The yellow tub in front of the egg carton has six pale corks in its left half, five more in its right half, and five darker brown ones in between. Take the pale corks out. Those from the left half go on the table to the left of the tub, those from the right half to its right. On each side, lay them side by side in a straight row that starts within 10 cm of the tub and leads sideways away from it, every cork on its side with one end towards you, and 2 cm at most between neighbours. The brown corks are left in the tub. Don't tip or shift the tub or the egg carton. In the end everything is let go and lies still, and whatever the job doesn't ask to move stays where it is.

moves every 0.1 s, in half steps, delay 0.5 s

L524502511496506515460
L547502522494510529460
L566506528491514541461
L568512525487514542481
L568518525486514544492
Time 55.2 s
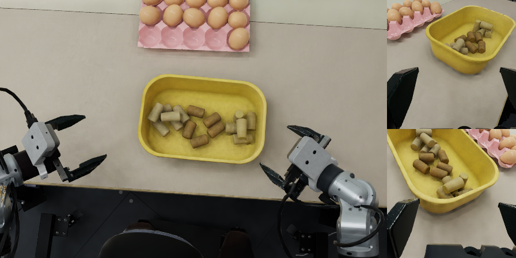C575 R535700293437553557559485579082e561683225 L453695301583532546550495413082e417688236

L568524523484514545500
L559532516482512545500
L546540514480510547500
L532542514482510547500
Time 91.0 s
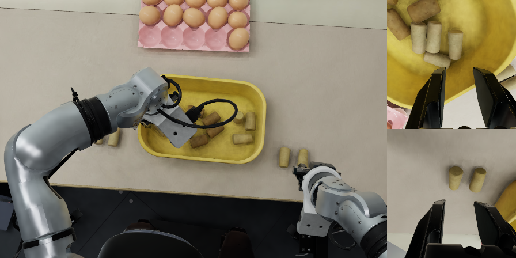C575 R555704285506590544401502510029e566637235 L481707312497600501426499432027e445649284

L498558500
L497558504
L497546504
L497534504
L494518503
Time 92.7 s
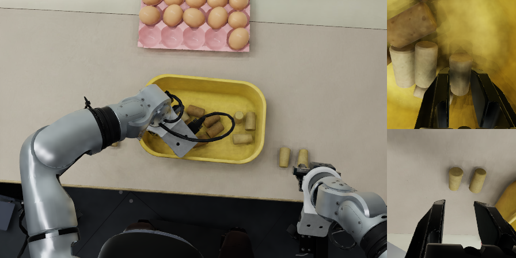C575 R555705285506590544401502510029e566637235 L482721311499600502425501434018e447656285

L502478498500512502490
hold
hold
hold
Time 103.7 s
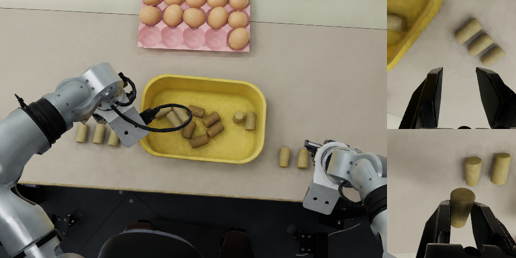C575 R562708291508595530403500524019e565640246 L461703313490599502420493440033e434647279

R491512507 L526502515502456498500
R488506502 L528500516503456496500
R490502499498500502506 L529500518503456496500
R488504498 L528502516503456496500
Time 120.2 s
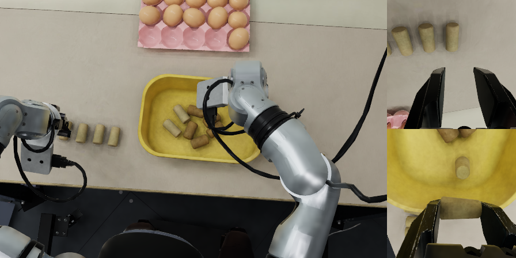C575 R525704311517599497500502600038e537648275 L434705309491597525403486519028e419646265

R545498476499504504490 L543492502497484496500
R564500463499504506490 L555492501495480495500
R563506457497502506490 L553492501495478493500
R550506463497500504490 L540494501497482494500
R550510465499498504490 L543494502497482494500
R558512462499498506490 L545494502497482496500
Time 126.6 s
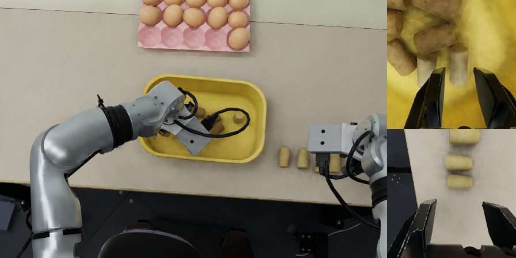C575 R568704288503600495511505599047e565646249 L488720311499600501428500431028e452657286

L497506496500502502489
L497504496500502502492
L497488496500502502492
L497472496500500502492
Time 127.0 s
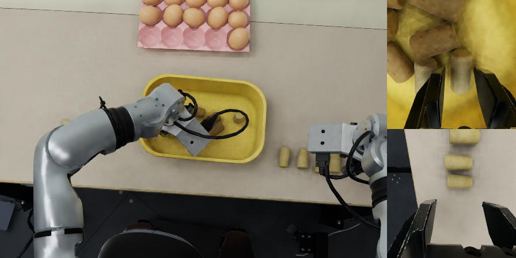C575 R568704288503600495511505599047e565646249 L488722312499600502428501431025e452659286

L497442496501516506490
L499424496503530508490
L501420496505542507490
L501426494505544509490
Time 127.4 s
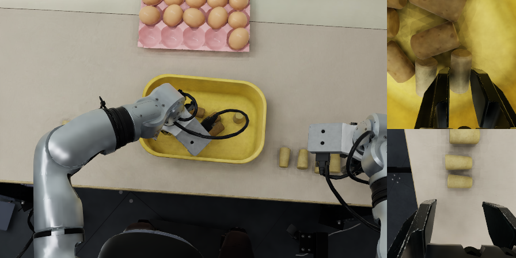C575 R568704288503600495511505599047e565646249 L488722312500600502427501431018e452658286

L501456496503530506490
L501480496501516504490
hold
hold
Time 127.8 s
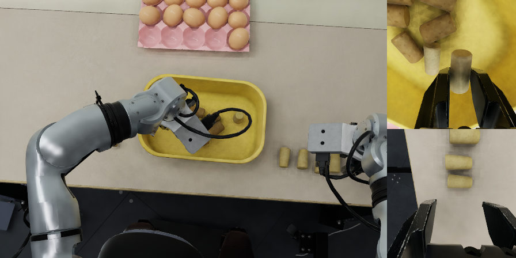C575 R568704288503600495511505599047e565646249 L488712312497600505421501439018e451653286

hold
hold
R485496508501500504485 L474496501506508503490
R472494516501498506485 L448494501513518508490
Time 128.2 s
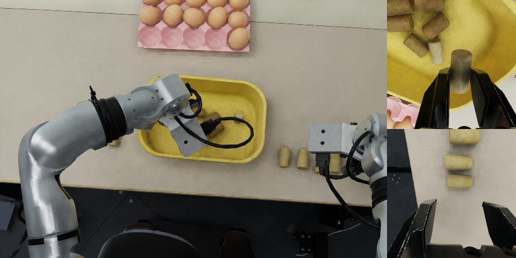C575 R568704288503600495511505599047e565646249 L488705311494600507412499452018e451648285

R464494519501498508490 L425498498514524512490
R464496517501498510500 L420502492512524513490
R468496514501498508500 L425504494510522511490
R466498515501498508500 L422504492509524509490
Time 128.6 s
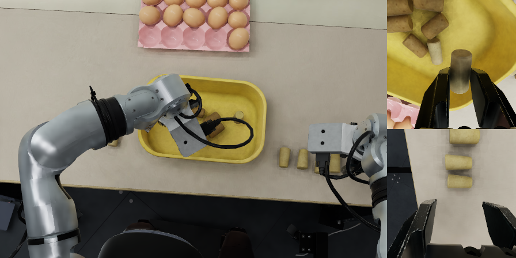C575 R568704289503600495511505599045e565646249 L487704311494600507412498453018e449648285

R466498517501498508500 L422506492507526509490
R468498514501498508500 L422504492507524509490
R468496516503498508500 L426506492503526510490
R468496516503498508500 L422508492501526508490
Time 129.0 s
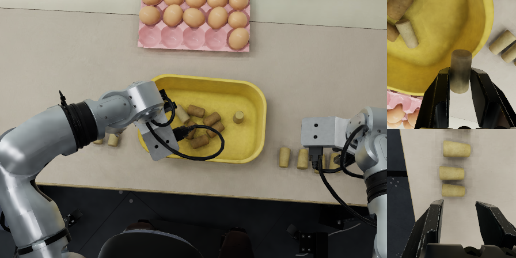C575 R564703291500600496510504599033e564646251 L475703312490598516408497461018e440645282

R466498517501498508500 L424510492501526508490
R466498517501498510500 L423512494499524506490
R468498518503498508500 L423514494495526507490
R470496516503498508500 L423516494493524507490
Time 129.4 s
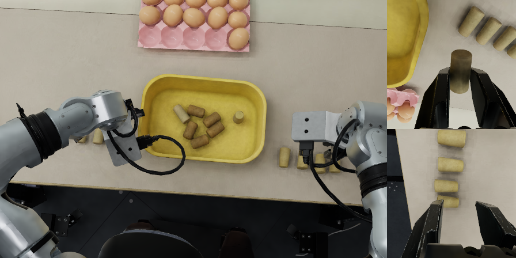C575 R560702294497600496509504600033e563647253 L461702311489597524404496473018e429644276

R468498516503498508500 L420522492491524507490
R466498519503498508500 L418530491487524506490
R468498518503498508500 L420534488485522508490
R466496521503498510500 L430552487483520508490e497526506
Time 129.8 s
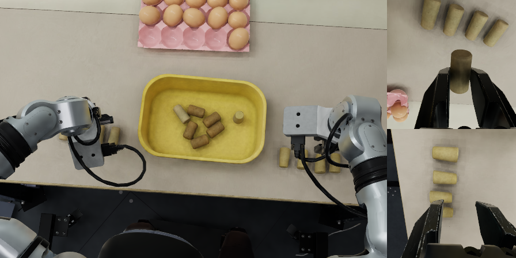C575 R555702296493600497508503600033e562647255 L448703311490596527401494487018e422644269

R464498521503498510500 L440566490483522508490e502532516
R468498518503498508500 L459554495489518506490
R466498519503498508500 L480544505497512504490
R462498521503498510500 L490552499
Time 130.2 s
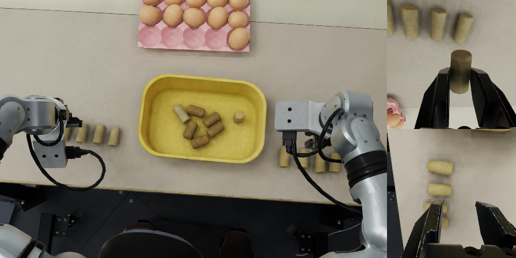C575 R551702299490599498506503600033e561648257 L435705311492596525400491501018e419646266

R455498524504498512500 L496552497
R455498526504498512500 L497540496
R455498526503498510500 L499524494
R457500526505498509500 L503516492
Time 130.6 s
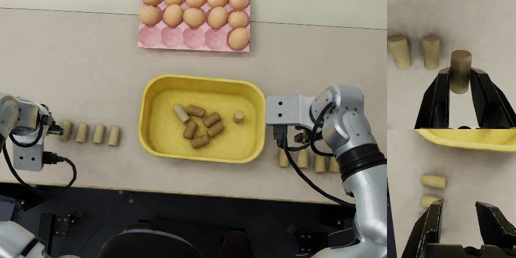C575 R546702301486599499505502600033e559648259 L426714310491598519402488513018e420650268

R463500523506498511500 L503510490496500501506
R466500521504498512500 L502510488
R470502516504496512500 L500510488494500499514
R473504512504496512500 L501508490
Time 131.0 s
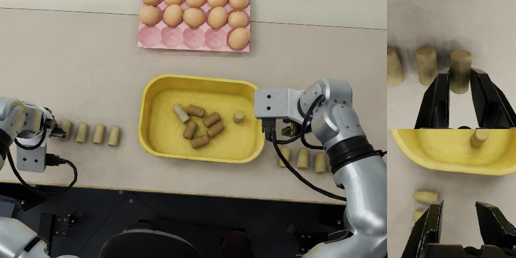C575 R540702305481598500503501600033e557650262 L426720311491598519402488514018e420652269

R475504509504498512500 L499506490
R475504509504498512500 L499504492496500501492
R477506509502496512500 L499488494498500500491
R479506509502496512500 L499472494498500500494
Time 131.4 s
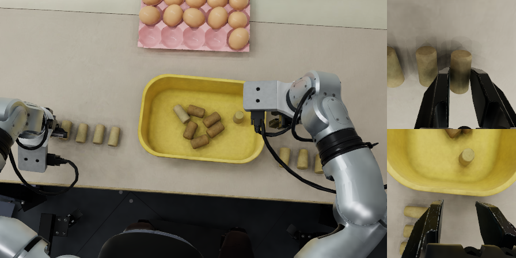C575 R534703309475597502502498600033e554651265 L426720311490598520402487515022e420652270

R483506506501496508500 L501454494
R486506502 L503450494
R486506502 L503454496
R488506502 L503462496
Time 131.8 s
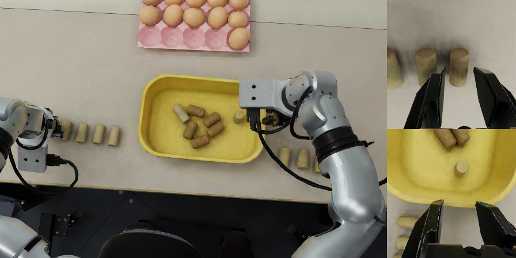C575 R531704310471596503501497600033e553653266 L426721310490598519402487515026e420652269

R490504501 L501474496
R492502499 L499476496500498498506
R492502499 L502480498500498498506
R492502499 L502480500
